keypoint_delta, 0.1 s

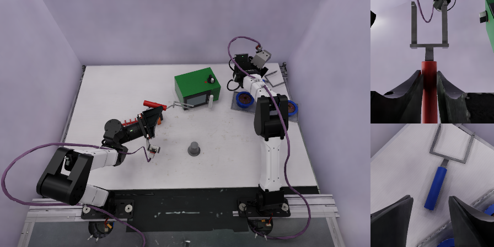R 345 838 776, 68 42 60, 65 4 -76, 48. L -95 713 480, 92 -8 38, -7 92 38, 20. Camera 941, 0 86 51, 100 0 0

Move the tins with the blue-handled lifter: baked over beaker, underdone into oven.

R517527512512497496511493483 L501499500502480491498516505
